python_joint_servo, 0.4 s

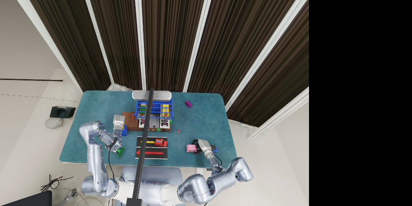R joints 23 -72 -1 -87 -75 57 14, 341 -319 46, -4 76 -64, 100 5 0, 59, tips -25 88 118, -39 136 135, -34 77 77, -48 82 64, -65 80 58. L joints -89 -68 11 -112 -13 70 41, 456 247 137, 0 0 -100, 100 2 0, 23, tips -6 100 114, 12 117 146, 13 82 72, 32 78 72, 49 80 66. Camera -93 -35 1273, 56 3 -82, 5 -100 0
right.servo_j([0.409, -1.249, -0.016, -1.517, -1.316, 0.999, 0.237])
right.gripper.move(0.059)
right.move_thumb(-0.025, 0.088, 0.118)
right.move_index(-0.039, 0.136, 0.135)
right.move_middle(-0.034, 0.077, 0.077)
right.move_ring(-0.048, 0.082, 0.064)
right.move_little(-0.065, 0.080, 0.058)
left.servo_j([-1.558, -1.194, 0.188, -1.951, -0.224, 1.215, 0.716])
left.gripper.move(0.023)
left.move_thumb(-0.006, 0.100, 0.114)
left.move_index(0.012, 0.117, 0.146)
left.move_middle(0.013, 0.082, 0.072)
left.move_ring(0.032, 0.078, 0.072)
left.move_little(0.049, 0.080, 0.066)

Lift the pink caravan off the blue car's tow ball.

right.servo_j([0.406, -1.284, -0.011, -1.503, -1.299, 1.010, 0.211])
right.gripper.move(0.030)
right.move_thumb(-0.024, 0.092, 0.114)
right.move_index(-0.039, 0.130, 0.134)
left.gripper.move(0.029)
left.move_thumb(-0.006, 0.100, 0.113)
